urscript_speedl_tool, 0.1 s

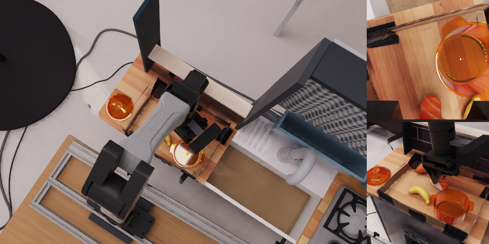R -2 928 143, 17 96 -21, -75 -1 -66, 26. Camera 953, 1 99 15, 100 -1 0

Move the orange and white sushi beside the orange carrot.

speedl(in_tool([0.000, 0.000, 0.000, 0.00, 0.00, 0.00]), a=5)
rq_move(204)
